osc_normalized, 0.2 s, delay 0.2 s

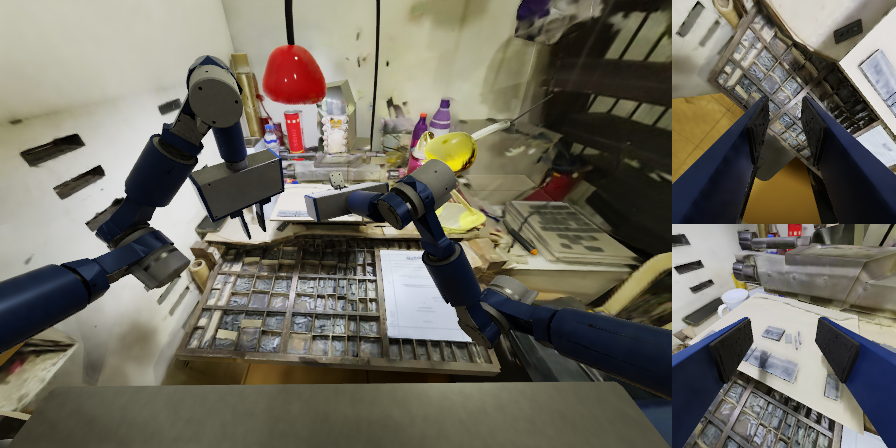R 601 21 178, 82 33 -47, 36 -93 -2, 61. L 502 189 155, 10 9 -99, 66 -75 0, 30. Base. Head 0 42. Camera 113 -2 513, 75 0 -67, 0 -100 -1

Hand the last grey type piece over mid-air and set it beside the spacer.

[-0.005, 0.004, -0.011, -0.007, 0.003, 0.002, -1.00, 0.000, 0.000, 0.000, 0.000, 0.000, 0.000, 0.30, 0.000, 0.000, 0.000, 0.000, 0.000]
